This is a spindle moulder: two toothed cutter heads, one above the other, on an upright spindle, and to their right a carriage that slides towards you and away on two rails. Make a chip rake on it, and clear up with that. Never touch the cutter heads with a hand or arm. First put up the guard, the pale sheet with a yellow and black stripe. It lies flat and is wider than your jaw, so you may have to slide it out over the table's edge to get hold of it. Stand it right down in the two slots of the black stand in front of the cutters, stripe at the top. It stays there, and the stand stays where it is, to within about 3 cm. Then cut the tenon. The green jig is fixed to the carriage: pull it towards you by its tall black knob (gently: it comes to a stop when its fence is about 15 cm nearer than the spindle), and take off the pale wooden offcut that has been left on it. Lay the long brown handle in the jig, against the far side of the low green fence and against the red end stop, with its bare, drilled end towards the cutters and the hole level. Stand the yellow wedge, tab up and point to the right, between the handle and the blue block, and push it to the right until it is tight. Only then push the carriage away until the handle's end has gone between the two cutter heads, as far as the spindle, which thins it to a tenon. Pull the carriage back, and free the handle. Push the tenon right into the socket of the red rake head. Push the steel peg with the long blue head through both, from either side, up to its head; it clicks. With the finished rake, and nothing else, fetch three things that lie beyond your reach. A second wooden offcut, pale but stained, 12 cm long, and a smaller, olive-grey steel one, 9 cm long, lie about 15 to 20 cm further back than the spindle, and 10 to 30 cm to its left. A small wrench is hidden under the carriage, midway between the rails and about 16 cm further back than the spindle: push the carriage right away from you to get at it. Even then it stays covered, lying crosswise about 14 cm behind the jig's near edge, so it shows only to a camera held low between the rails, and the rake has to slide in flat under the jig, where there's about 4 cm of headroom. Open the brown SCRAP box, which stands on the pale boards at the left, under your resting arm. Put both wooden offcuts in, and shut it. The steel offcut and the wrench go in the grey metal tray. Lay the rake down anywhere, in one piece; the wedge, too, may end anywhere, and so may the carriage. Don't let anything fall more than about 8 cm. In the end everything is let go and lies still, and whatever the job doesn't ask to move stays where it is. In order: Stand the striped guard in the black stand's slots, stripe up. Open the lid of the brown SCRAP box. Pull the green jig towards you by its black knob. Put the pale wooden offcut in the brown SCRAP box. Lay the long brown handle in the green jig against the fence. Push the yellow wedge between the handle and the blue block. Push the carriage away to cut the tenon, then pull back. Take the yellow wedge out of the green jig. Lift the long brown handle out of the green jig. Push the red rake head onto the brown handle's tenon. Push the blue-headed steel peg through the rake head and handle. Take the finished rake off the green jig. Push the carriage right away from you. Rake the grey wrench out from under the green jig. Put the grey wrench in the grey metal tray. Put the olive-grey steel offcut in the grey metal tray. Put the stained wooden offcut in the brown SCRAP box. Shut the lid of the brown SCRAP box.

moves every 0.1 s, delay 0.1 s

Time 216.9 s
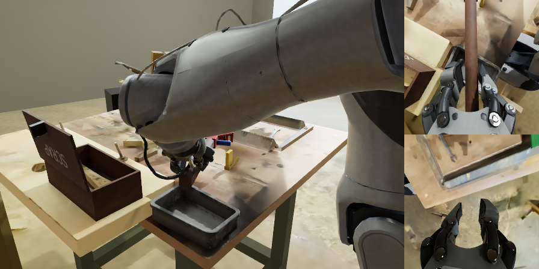C522 R596558567464591479450500587033e646461518 L499573394517570570597501476026e546496308

L525509504502505498490
L529510508503507498490
L536512510504508498490e494491503
L521506508503505499490e492486505
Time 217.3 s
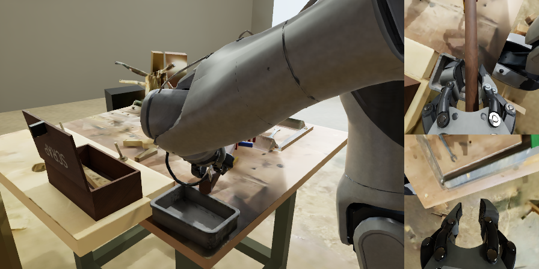C522 R596558567464591479450500587033e646461518 L510577397523566571595502467026e546493309

L523509508501506498490
L526511515502507499490
L533513519502508497490
L531514521502508498490e475500510
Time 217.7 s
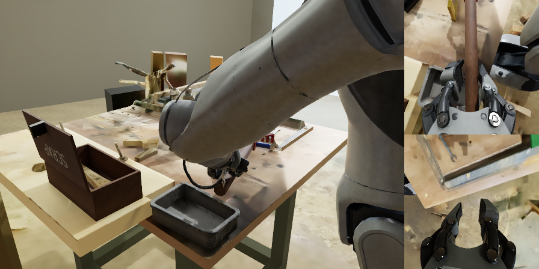C522 R596558567464591479450500587033e646461518 L520581402531565570591501459026e540492311

L528515522502509498490e471502512
L529515522501509498490
L518509515501505499490
L519509515501506498490
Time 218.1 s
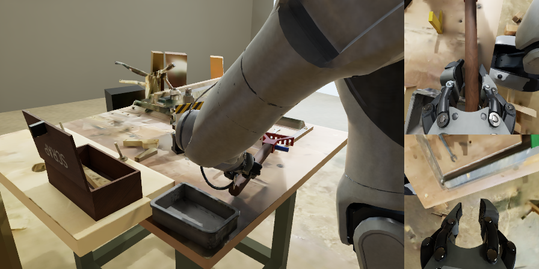C522 R596558567464591479450500587033e646461518 L529586410538563568587501450026e530494315

L520514520500507499490
L523514521500507499490
L517508515501505498490
L512511509500504498490
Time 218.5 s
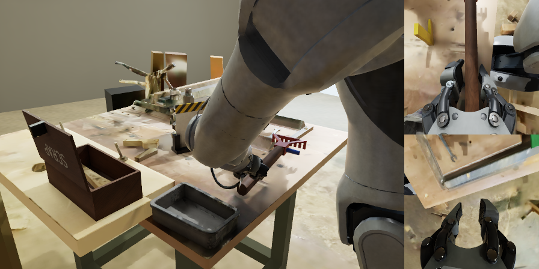C522 R596558567464591479450500587033e646461518 L536591418544562564582501443026e523499319

L507515506
L507515504500502500490
L505510502
L503508501
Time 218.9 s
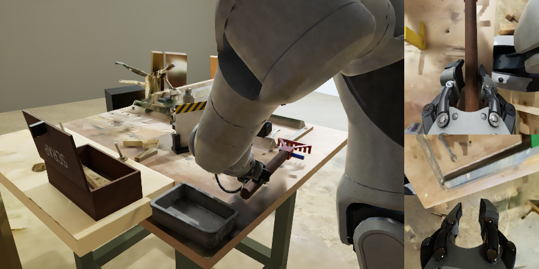C522 R596558567464591479450500587033e646461518 L538596420546562563581501441026e519502323

L502508500
L502508499
L502507500
L502506500499500500490
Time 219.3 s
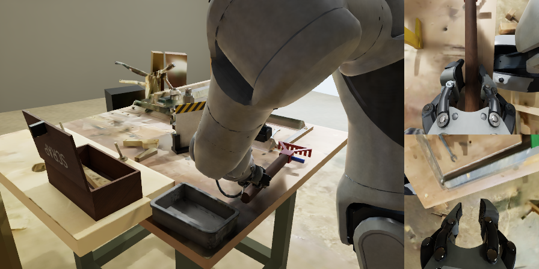C522 R596558567464591479450500587033e646461518 L538599420546562563581501441026e517503324

L502506500
L502506500
L502504500
L502502499
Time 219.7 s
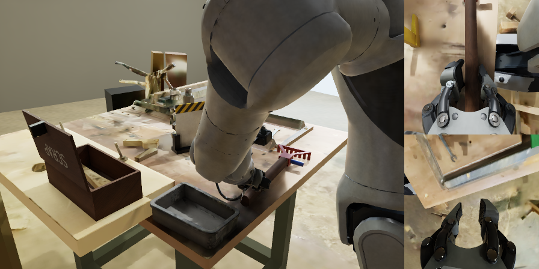C522 R596558567464591479450500587033e646461518 L538601420545563563581501441026e516504325

hold
L502500500500500499523
L502500500500500499523
L501500500500500500519
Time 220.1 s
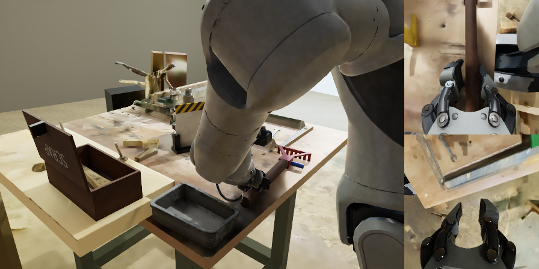C522 R596558567464591479450500587033e646461518 L538601420546563563581501441044e516504325

hold
hold
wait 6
L500479503
L499457506
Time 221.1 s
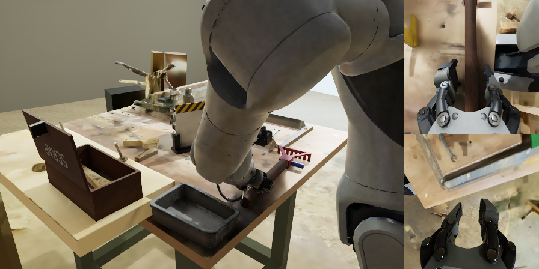C522 R596558567464591479450500587033e646461518 L539599419546564562581499441047e517503325

L500460520501500501489
L505476530501500501489
L510485528501501500492
L511490529
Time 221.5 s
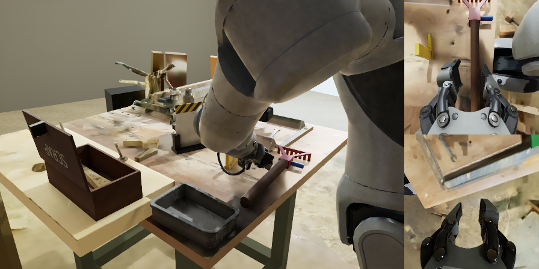C522 R596558567464591479450500587033e646461518 L540587428545564562581500441037e517503324

L512494533
L515494535
L511495523
L510495523
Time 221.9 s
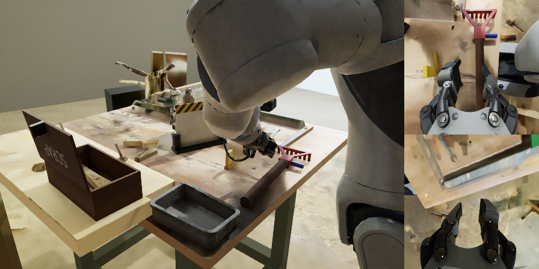C522 R596558567464591479450500587033e646461518 L545586440546564562581500441036e510507332

L511495530
L514494535
L509496523
L509496523
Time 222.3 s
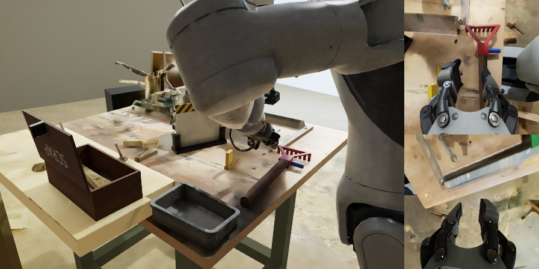C522 R596558567464591479450500587033e646461518 L549584451546563562581500441036e504512342

L510497530e488517527
L514495536e488520533
L510496523500500500500
L509498522498500501500
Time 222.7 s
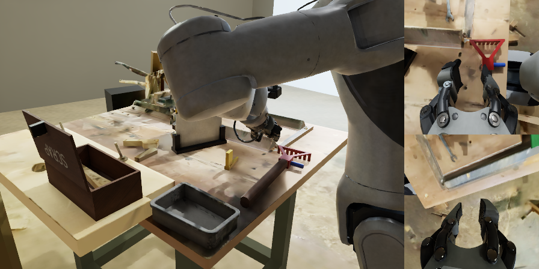C522 R596558567464591479450500587033e646461518 L553583462545564562581500441036e500517353

L510499529497500502500
L513496536497500502500
L513498537496499503500
L513500537495499504500
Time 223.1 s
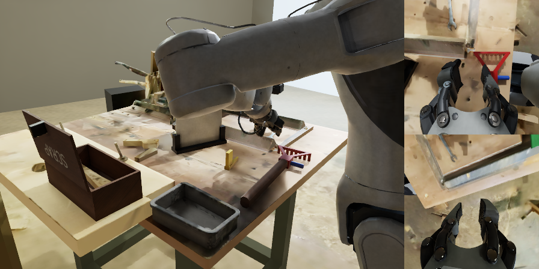C522 R596558567464591479450500587033e646461518 L557584474541570558582499443036e497521368

L512500535494500504500
L511501535492499505500
L510502537491498506500e509509555
L511502535492499506500e513508552
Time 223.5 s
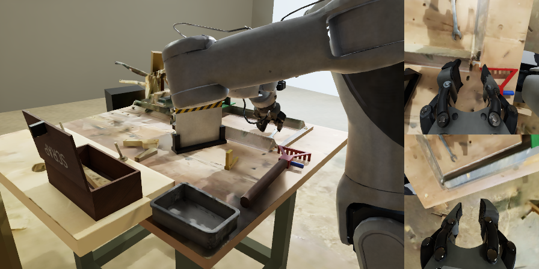C522 R596558567464591479450500587033e646461518 L561586487534580550584499445036e498523389

L511503535491498505500
L511504536490498506500
L510502536491498506500
L510503535491498506500
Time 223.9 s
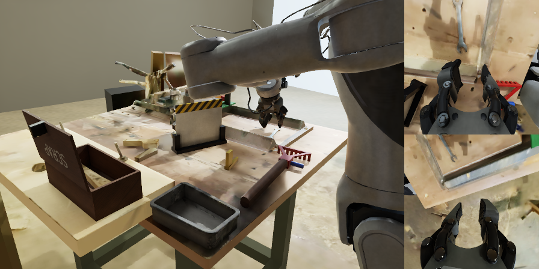C522 R596558567464591479450500587033e646461518 L565588501525589538585498448036e506524411

L509504535490497507500
L509504532491498506500
L507501521495499503500
L504502516496499503500
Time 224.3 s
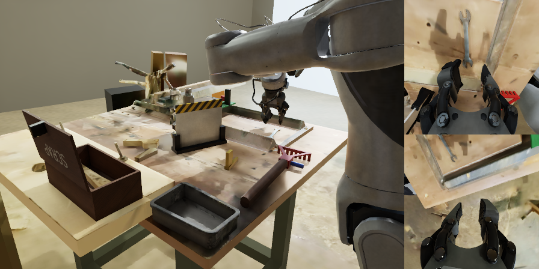C522 R596558567464591479450500587033e646461518 L568590512517594528587499451036e518521427

L504503516495499503500
L506501516495499503500
L504501513496499503500
L504501511497499502500
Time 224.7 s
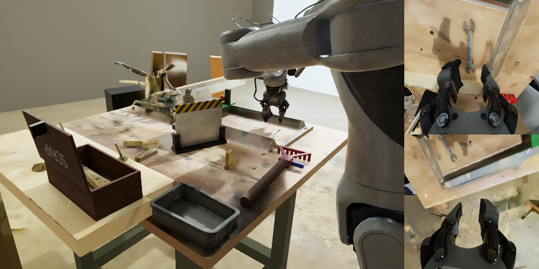C522 R596558567464591479450500587033e646461518 L569591518512597522588499452036e525520434

L503501508
L503500507498500501500
L502500506e512492509
L503500507498500501500
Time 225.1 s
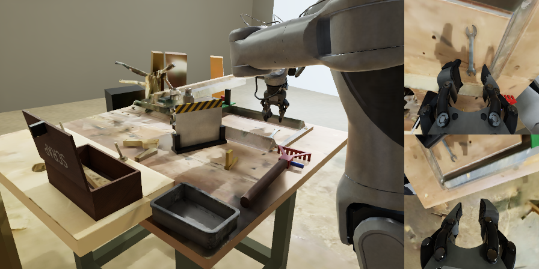C522 R596558567464591479450500587033e646461518 L570592520512598519588499453036e531519438

L500500507
L502500506499499501500
L502500503
L502499501
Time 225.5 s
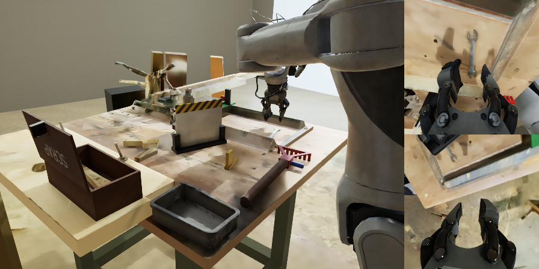C522 R596558567464591479450500587033e646461518 L570592522509598517589499454036e534517440

hold
hold
L499514497498501501500
L498529494496501502500
L499529494497501502500
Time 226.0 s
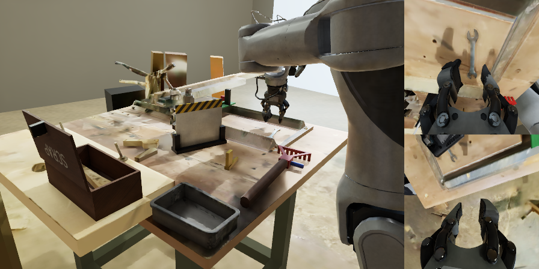C522 R596558567464591479450500587033e646461518 L569597521508599514588500453036e536519440

L501520497
L501515499
L502514499
L502514499
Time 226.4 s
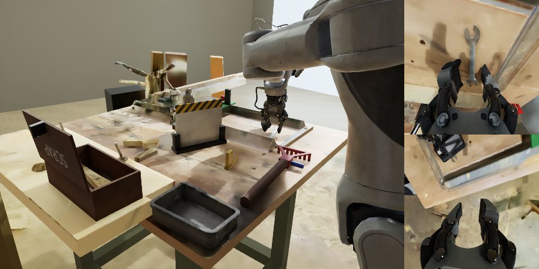C522 R596558567464591479450500587033e646461518 L569604521507599514588500453036e538522441

L502508500
L501503500
L501503499499500500464
L501503499499500500464
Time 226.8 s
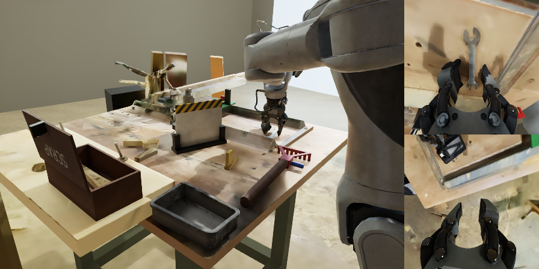C522 R596558567464591479450500587033e646461518 L569605521506599514588501453022e539523441

L503503498499500499478
L503503498499500499491
L502502498500500499491
L502502498500500500491
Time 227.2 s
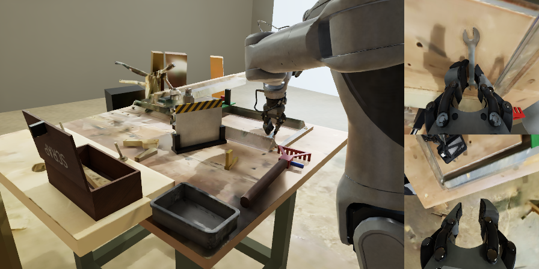C522 R596558567464591479450500587033e646461518 L569605521507599514588500453010e539523441

L502490498
L502478498
L500468502
L500467502
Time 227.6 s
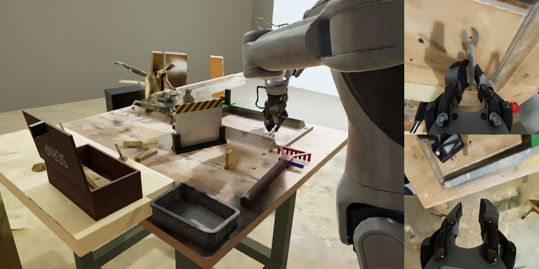C522 R596558567464591479450500587033e646461518 L570599520507599513588500453009e537520441

L500480502
L500493502
hold
hold
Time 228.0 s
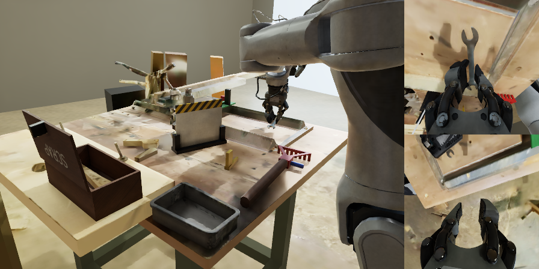C522 R596558567464591479450500587033e646461518 L570594520507599513588500453009e533517439

L496498486500499499491
L492497472500498499491
L488497465500497500491
L494497477
L494498477500499500491e480490487
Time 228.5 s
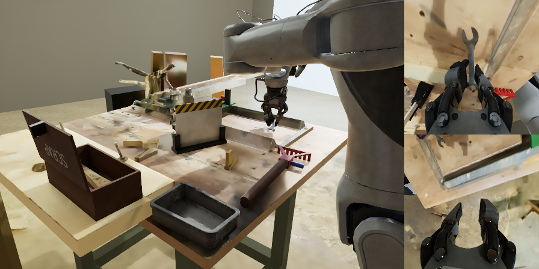C522 R596558567464591479450500587033e646461518 L566593509507599513590500456009e523517433

L492497470500498500491e476487482
L486497465499497501491
L492498477
L493498477500499500491
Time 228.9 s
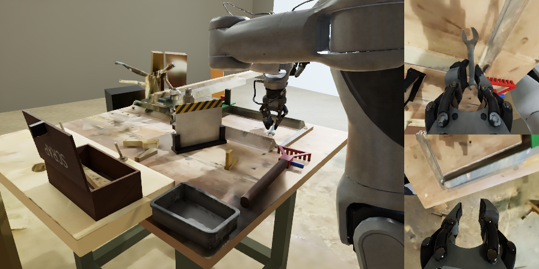C522 R596558567464591479450500587033e646461518 L563592498506599513592499460009e514514426

L492497470500498500491
L488497466500497500491e478489475
L493498477e486488484
L491498477500498500491
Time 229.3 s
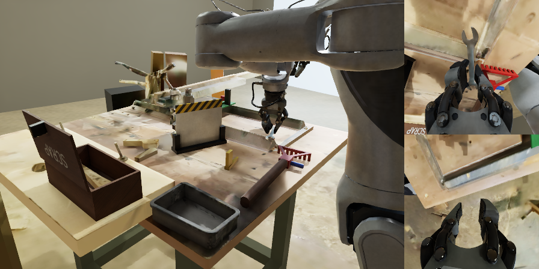C522 R596558567464591479450500587033e646461518 L559591486506599513593499463009e507511417

L489498471500496500491
L485498466500495500491
L491498478
L489499480500496500491
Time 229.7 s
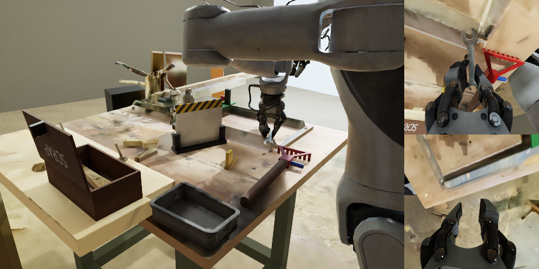C522 R596558567464591479450500587033e646461518 L555591475505599513595499468009e502509408

L486499474500494500491
L482499468500493500491
L488499479501496500491
L487499480501496500491
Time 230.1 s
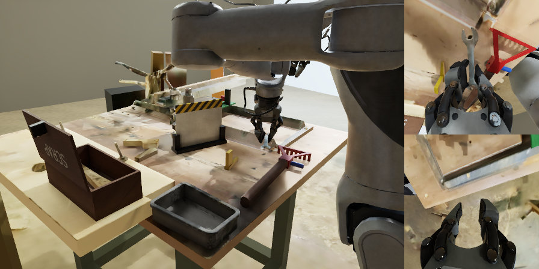C522 R596558567464591479450500587033e646461518 L549590465504599513597499476009e497508397

L483499475500493501491e492494470
L479500470500491501491e493494464
L487500480500495500491
L486500480500495500491
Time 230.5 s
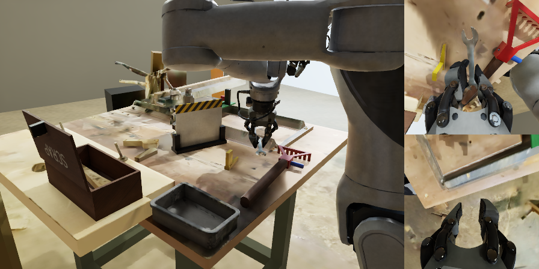C522 R596558567464591479450500587033e646461518 L542591455502599513599499486009e495507385

L482499475500493500491
L478500470500491500491
L486499481501494500491
L486499480500495500491
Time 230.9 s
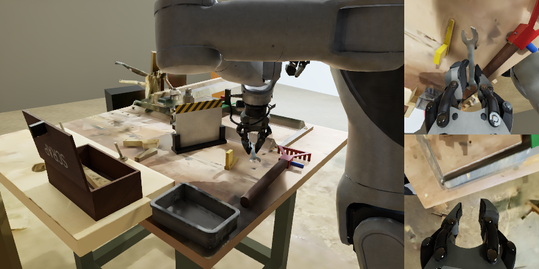C522 R596558567464591479450500587033e646461518 L535590445501599514600499495009e495506371

L482499475500493500491
L479500470500491500491
L487500480500495500491
L486500480500495500491
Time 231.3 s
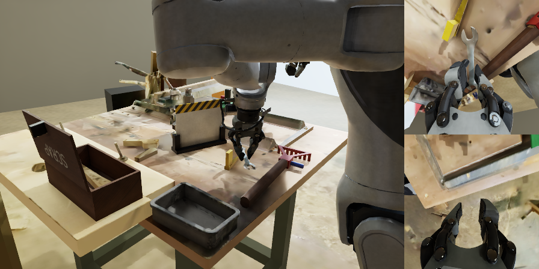C522 R596558567464591479450500587033e646461518 L529590435500599513600499505009e497505357

L482500475501493500491
L479500470500490500491
L486500480500493500491
L486500481500494501491
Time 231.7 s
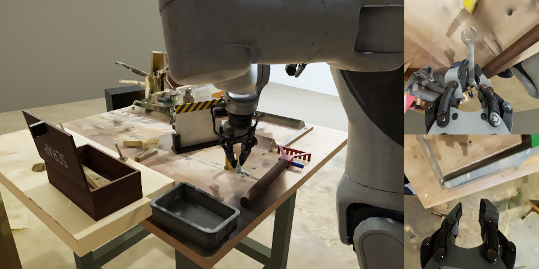C522 R596558567464591479450500587033e646461518 L522590425499599513599499515009e502504344

L482500475500492501491
L479501470500490500491
L486501480500493500491
L486501480500492500491
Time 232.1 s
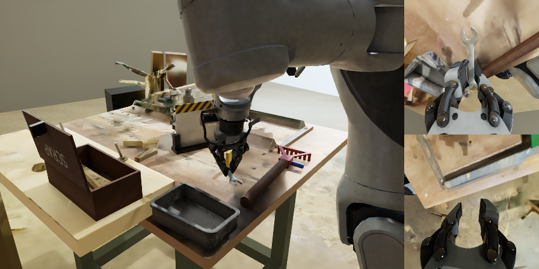C522 R596558567464591479450500587033e646461518 L515591416497599513597500526009e510504332

L482501475501491500491
L478502470500489500491
L485502479500492500491
L485502479500492500491
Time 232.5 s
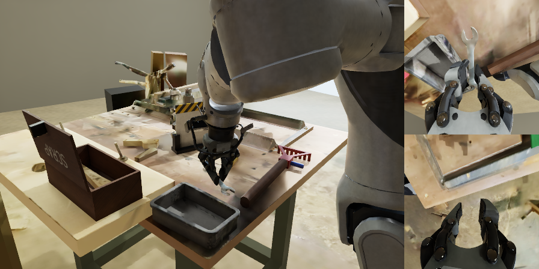C522 R596558567464591479450500587033e646461518 L508591406495599513593499537009e518503323

L482502474500490500491
L478502469500488500491
L485502480500493500491e513491491
L485505481500492500491e509490494
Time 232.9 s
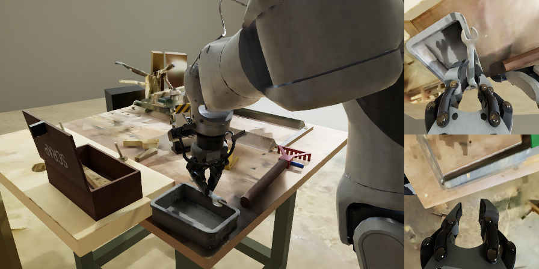C522 R596558567464591479450500587033e646461518 L501592396494599513587499549009e526502317

L485508477499491500491
L487507478499492500491
L495511490500496500491
L499516498500497500491
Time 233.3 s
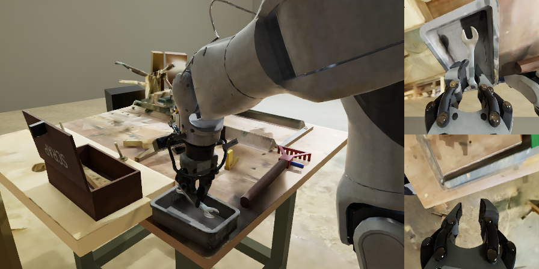C522 R596558567464591479450500587033e646461518 L496595390492599512582500557009e528500316

L501516499
L501509499
L500508499
L500508500500499500491
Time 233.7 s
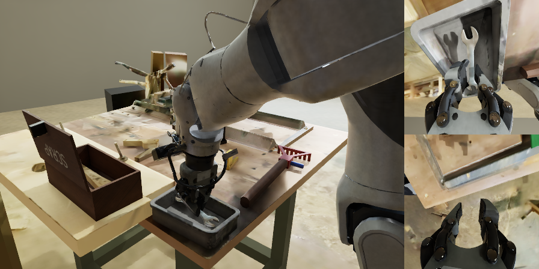C522 R596558567464591479450500587033e646461518 L496599389492599512581500558009e527501317

L500508500
L500507500
L501507500500499500491
L501507500
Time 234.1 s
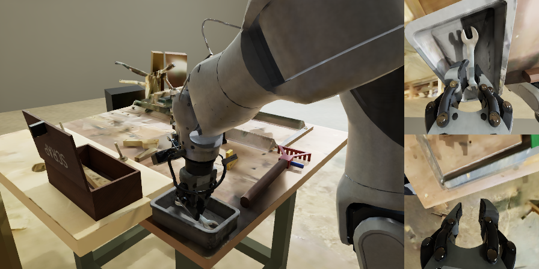C522 R596558567464591479450500587033e646461518 L496602389492599512580500560009e525501318

L501507500
L500505500
L500503499
hold
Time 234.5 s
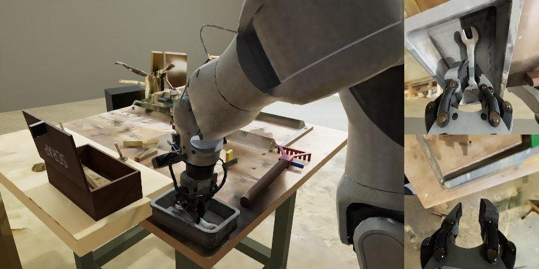C522 R596558567464591479450500587033e646461518 L496604389492599512580499560009e525501318

L500501500500499500519
L500500500500499500519
L500500500500500500515
hold
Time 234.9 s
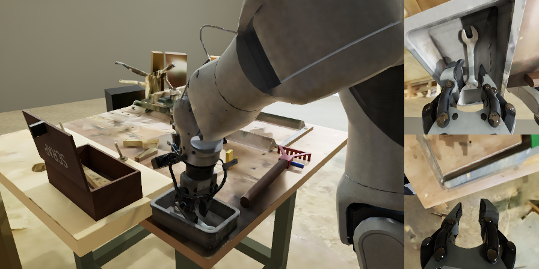C522 R596558567464591479450500587033e646461518 L496604389492599511580500561027e525501318

hold
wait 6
L500477501
L500454502
L493455521503506502532
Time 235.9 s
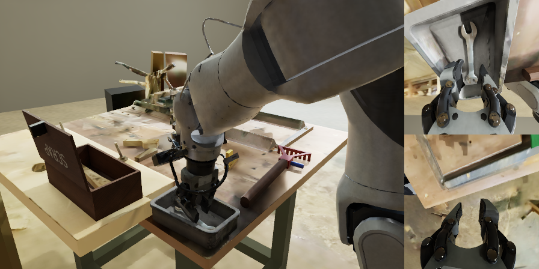C522 R596558567464591479450500587033e646461518 L497595389493599510580499560027e525501318

L491467536504511502532
L492480540504513501520
L491487539504512501500
L492491536503511501500
